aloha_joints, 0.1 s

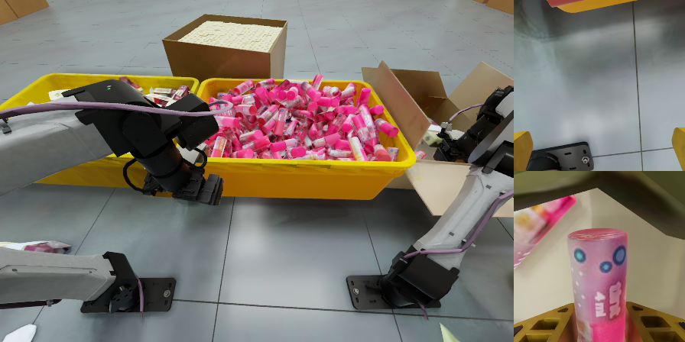R joints -41 138 124 -75 -2 -36, 359 -621 54, 4 0 -100, -9 -100 -1, 29. L joints -47 73 71 -80 -6 -37, 162 158 183, 16 -3 -99, -18 -98 0, 94. Camera -87 13 566, 64 -1 -77, -1 -100 0
[-0.825, 1.275, 1.238, -1.398, -0.097, -0.639, 0.99, -0.722, 2.407, 2.170, -1.302, -0.027, -0.628, 0.31]

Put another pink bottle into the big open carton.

[-0.825, 1.275, 1.238, -1.398, -0.097, -0.639, 1.00, -0.720, 2.404, 2.161, -1.300, -0.028, -0.629, 0.23]
